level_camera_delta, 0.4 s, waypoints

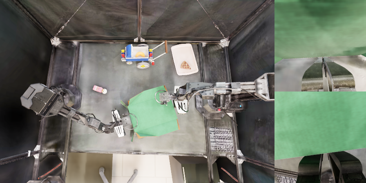R 215 876 104, -7 97 -25, 0 25 97, 0. L -57 971 24, 61 77 17, 28 0 -96, 0. Camera 987, -1 98 21, 100 1 0

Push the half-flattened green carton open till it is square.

R480489493498498508500 L495505503500499501500
